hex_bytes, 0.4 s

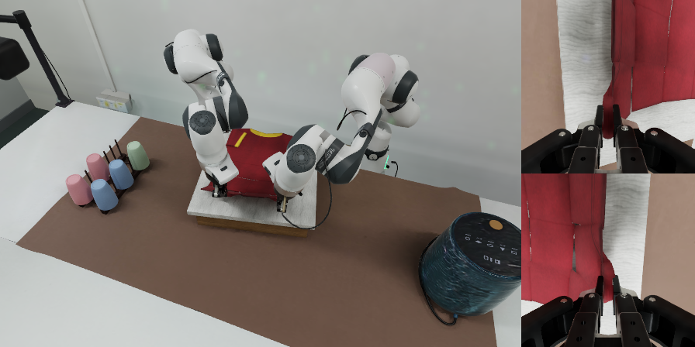R -124 864 731, 7 99 14, -13 15 -98, 11. L 66 854 693, -8 92 39, 14 -37 92, 12. Camera 1047, 0 73 69, 100 0 0

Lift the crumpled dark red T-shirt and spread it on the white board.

7F67FA7F9800800800FFF7FE80A8037F27F680AFF2
